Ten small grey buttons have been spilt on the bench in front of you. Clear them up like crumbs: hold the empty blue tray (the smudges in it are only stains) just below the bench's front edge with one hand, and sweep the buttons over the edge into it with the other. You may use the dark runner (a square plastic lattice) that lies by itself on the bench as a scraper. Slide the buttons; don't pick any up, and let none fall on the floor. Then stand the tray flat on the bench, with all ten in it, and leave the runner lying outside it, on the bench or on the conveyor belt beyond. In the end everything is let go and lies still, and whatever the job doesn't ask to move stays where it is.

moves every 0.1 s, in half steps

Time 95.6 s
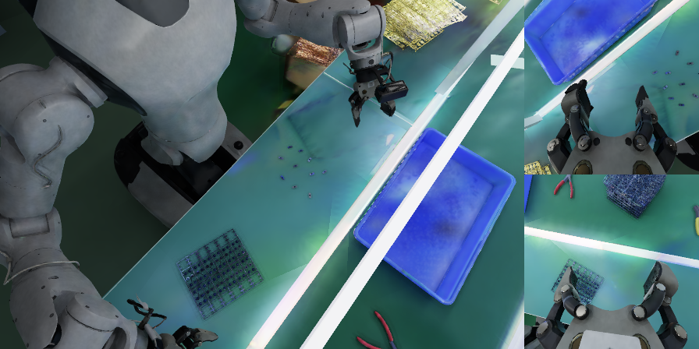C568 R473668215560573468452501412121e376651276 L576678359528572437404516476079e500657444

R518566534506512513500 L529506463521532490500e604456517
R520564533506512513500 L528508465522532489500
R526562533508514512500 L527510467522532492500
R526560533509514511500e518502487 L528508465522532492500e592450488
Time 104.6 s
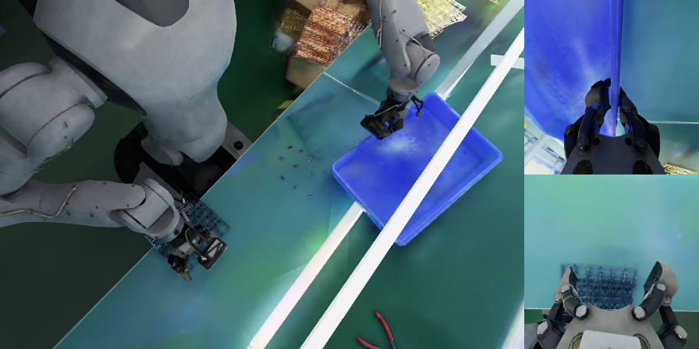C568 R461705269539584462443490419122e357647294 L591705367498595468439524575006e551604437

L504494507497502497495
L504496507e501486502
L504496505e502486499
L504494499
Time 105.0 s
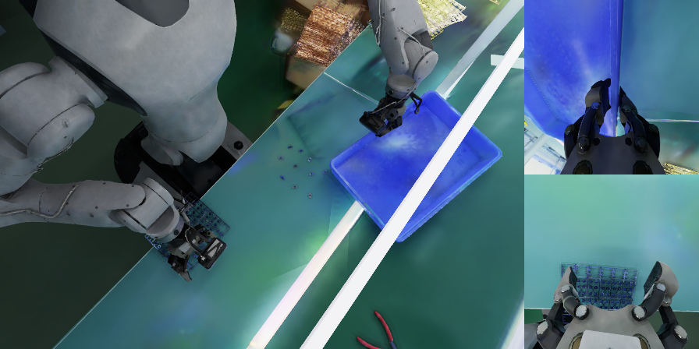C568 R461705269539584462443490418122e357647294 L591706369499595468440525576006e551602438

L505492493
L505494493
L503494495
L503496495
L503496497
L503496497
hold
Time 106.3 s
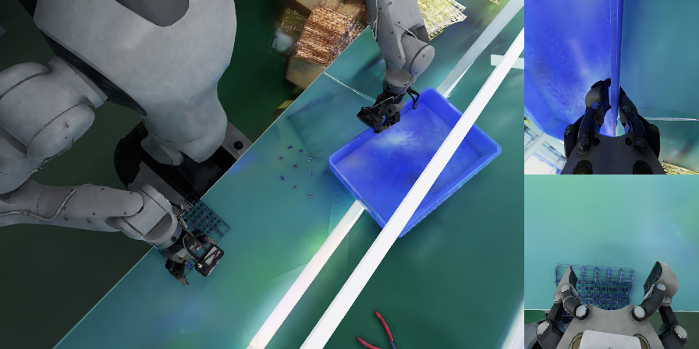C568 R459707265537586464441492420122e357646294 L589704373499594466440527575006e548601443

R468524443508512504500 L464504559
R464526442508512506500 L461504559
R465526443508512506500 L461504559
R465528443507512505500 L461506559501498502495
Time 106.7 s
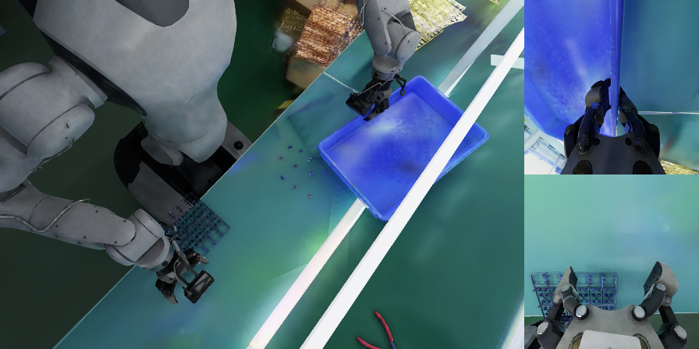C568 R452712255531589467435495424122e356645294 L582704384500594466440527575006e542599453

R467532446505510503500 L458506559
R472534458504508502500 L457506560
R477536467504506502500 L457506560
R486530483 L457506560501498502495
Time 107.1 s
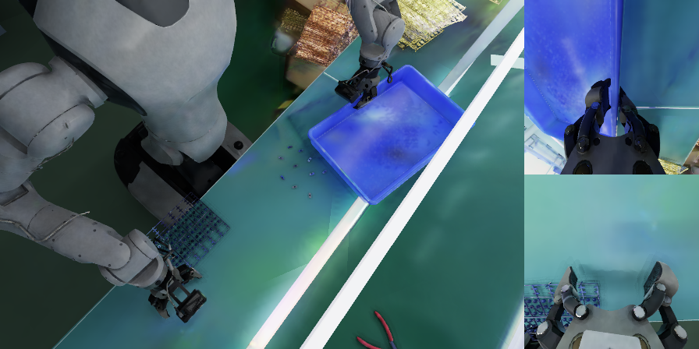C568 R447719247529591469432496427122e356646294 L575704396500594466439527575006e534597462

R494520492 L458504559
R492510506 L457504560
R488504510 L457506560
R480502514 L457506560501498502495
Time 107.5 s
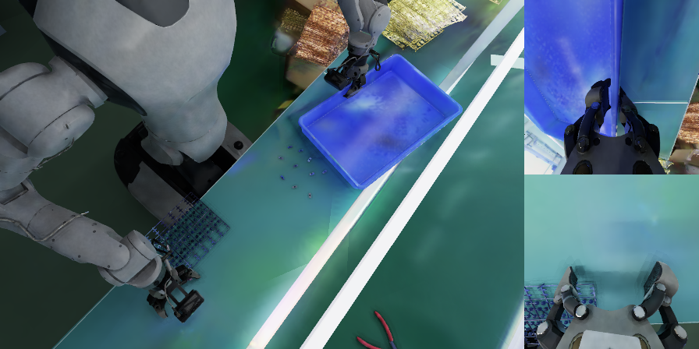C568 R445720247529591469432496427122e356646295 L568704406500594466439527574006e526594468

R477502517 L457506560
R471502519 L457504560503498503495e464472520
R467502517 L455506562e466468516
R468502514 L457504560
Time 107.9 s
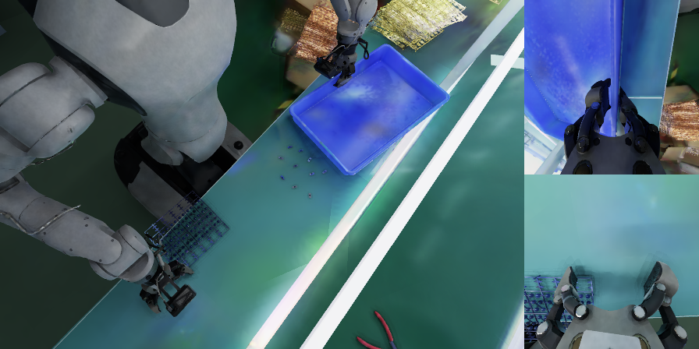C568 R441720250529590468432496427122e352642299 L561705417501594466438527574006e518590472

R468504514 L455504562501498502495
R473502512 L457504560
R477502509 L454506563
R488492502 L457506558503498503495
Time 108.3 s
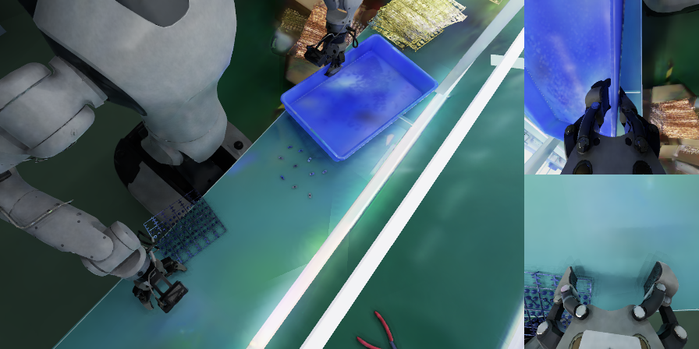C568 R435720252529591469432496427122e349639302 L554705428501594466438527573006e510585475

R496482498 L459504553e482472500
R500466494496498498500 L475504532e493478498
R499458493493494498500 L486504514
R498470494496496498500 L496502501
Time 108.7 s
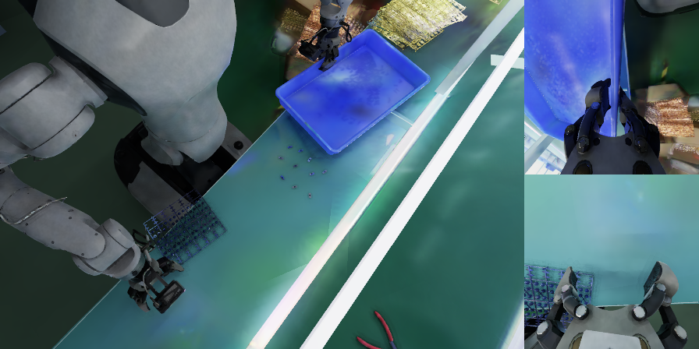C568 R435714251530589467433495426122e347637303 L550705435501594467437526573006e508582476

R495476497496494498500 L496502501
R495476497493492498500 L496502501
R495478497493492498500 L496502501
R493482498494494500500
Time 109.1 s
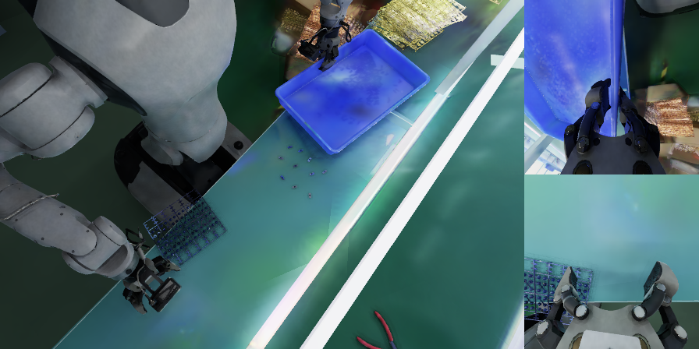C568 R435709250534587465438493422122e345633305 L549705435500594467437526573006e508582475

R493486498496496498500
R496494498
R496494498497498500500
R496492498494494500500
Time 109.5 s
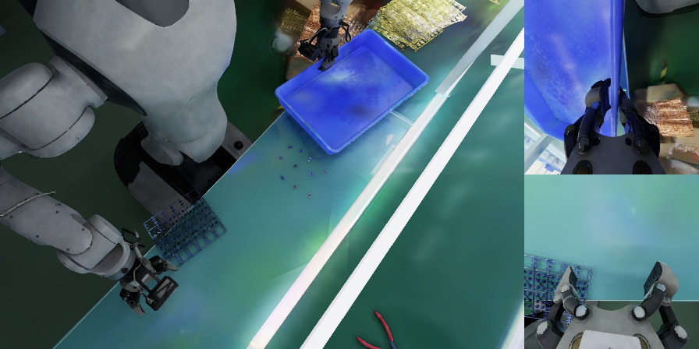C568 R434707250536586464440491420122e344631306 L549705435500594467437526573006e508582475

R496490498493492498500
R494490500495494497500
R494492500
R494498500
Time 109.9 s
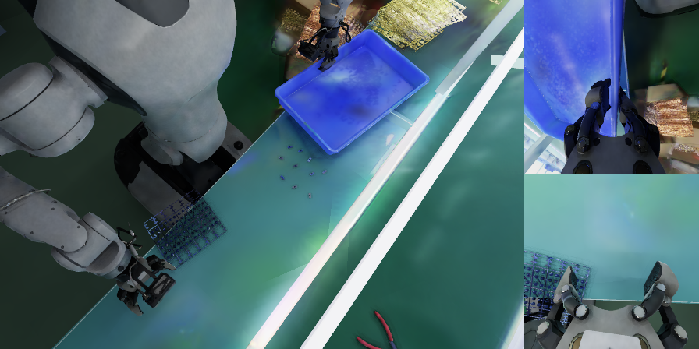C568 R434705250539584463443490418122e343629308 L549705435500594467437525573006e508582475

hold
hold
hold
R493500511493492498460 L482500513499498498495
R488498520488486495460 L461500525499496498495
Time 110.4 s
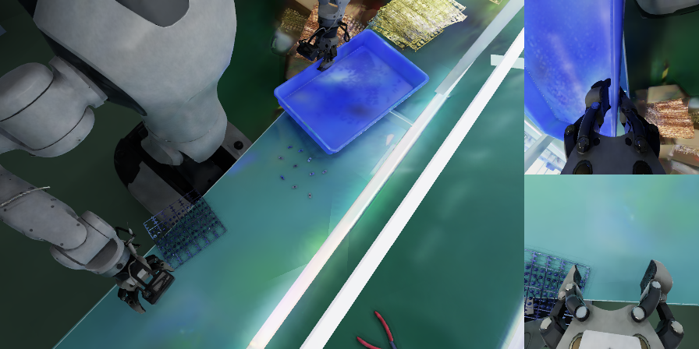C568 R434704250541583461445488417109e342628309 L548705435501594466437527573006e507581476

R480500538485482495460 L444502542501494502495
R477500543482478494471 L441502545501494502495
R473502552482476494483 L438502545500494500495
R470502554481474493494 L438502545e480468496
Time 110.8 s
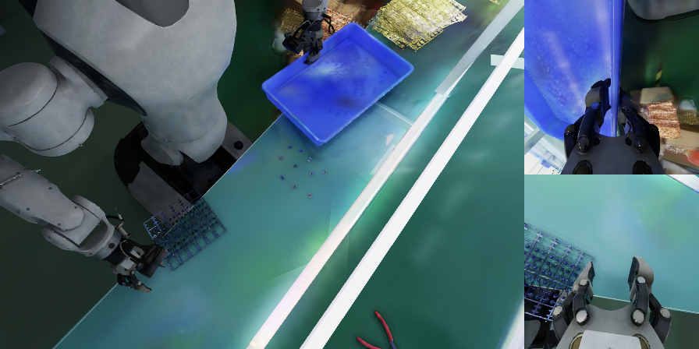C568 R430703258555572457461477411062e338618320 L536706443503594465434528570006e500576476

R470502554481474493500e499458569 L438502545503494500495e488468492
R467504551481476493500e506470571 L437502546503494500495
R469502544479478491500 L435502547
R471502546481476493500 L437502546501496502495
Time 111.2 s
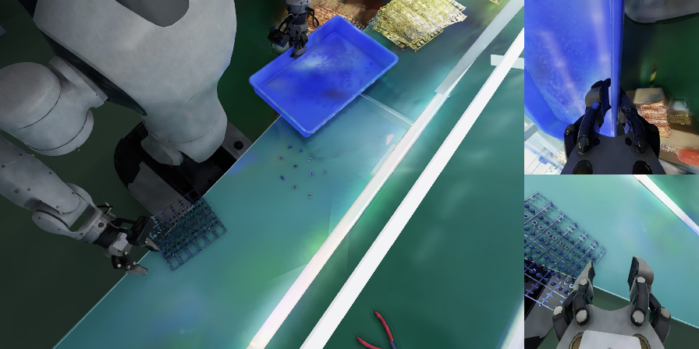C568 R426702267567562458475465410062e338611330 L525706450504594465433528568006e497572475

R472502545481476493500e509484542 L438502545501494502495
R475500542479476494500e512496548 L439502546500494500495
R474498538478478493500 L438502547500494500495e500486494
R478498539479474491500 L436502549503494500495e506488495
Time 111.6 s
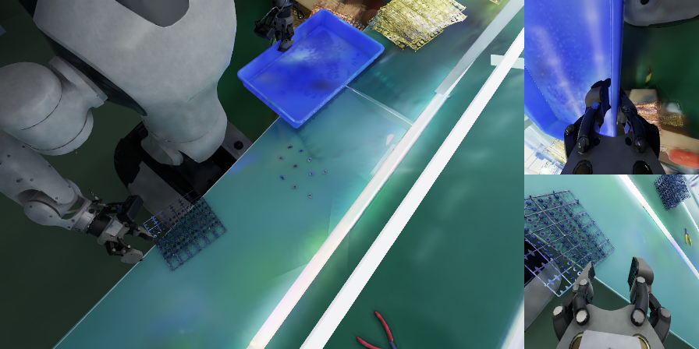C568 R422701276579549464492450414062e340608337 L512706459507593464430530565006e495569475

R475502542479474491500e508506525 L434502548503494503495
R478500542478474493500e512514532 L433502544
R479500534477478491500 L437502546501496502495
R481502537477476491500 L438504542502494499495
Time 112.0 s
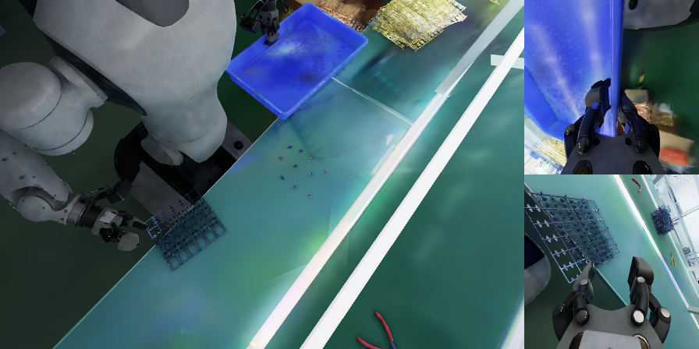C568 R417700285589538473504436423062e341610340 L499707467508593464428530563006e494569475

R484508543478474493500 L438506542502494499495
R485510544479472491500e510532515 L437506540501494502495e500514506
R485512544479472491500e513538518 L436510539501494502495e501520507
R486512536477476491500 L433516536501494502495
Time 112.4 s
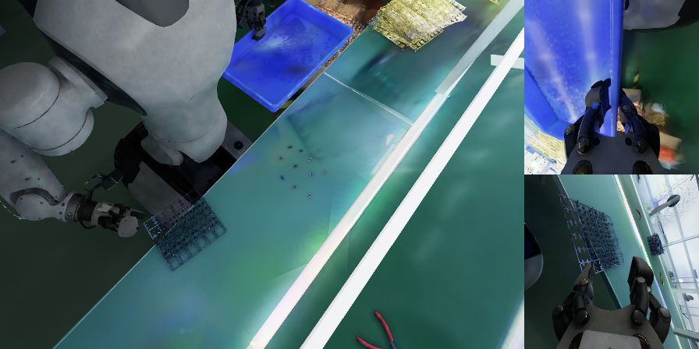C568 R415702294595530486514425435062e342614342 L489708473510593465426530560006e492571476

R487512540477476491500 L439530531
R488514544478474490500 L448542526500494500495
R491524536478474490500 L463556515
R495532525477474491500 L475564508
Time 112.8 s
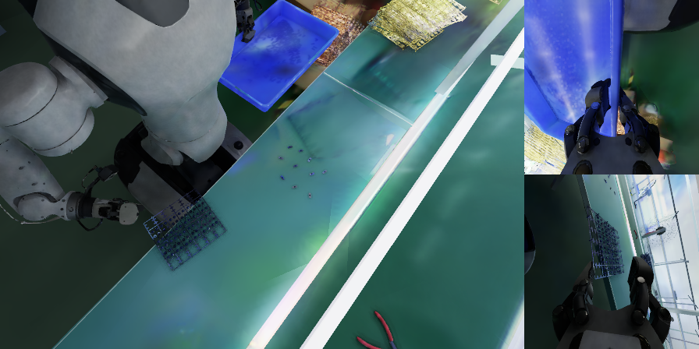C568 R412705303598521502519413454062e343621339 L478717479510593466424530557006e486582479

R502542512479474491500 L490570501
R505550503479474491500 L496570498
R509548495482478491500 L498570494
R509540492486484493500e505538444 L499568493
